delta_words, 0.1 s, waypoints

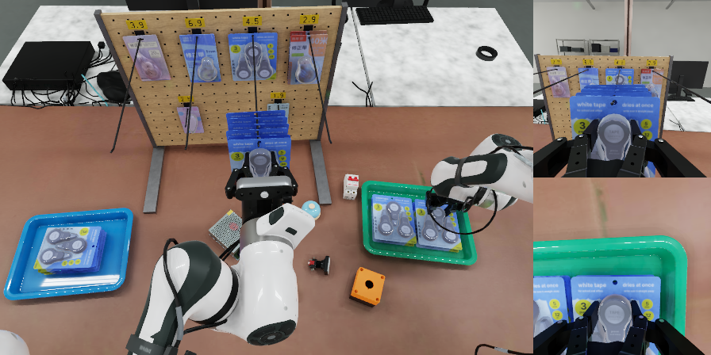R 548 972 508, -1 100 0, 99 1 -14, 47. L -13 570 419, -5 15 99, 100 -1 5, 47. Camera 1010, 0 84 55, 100 0 0

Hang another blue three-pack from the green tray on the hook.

R right 0 tipaway 0 close 39 L left 1 down 3 away 19 tipaway 5 close 40
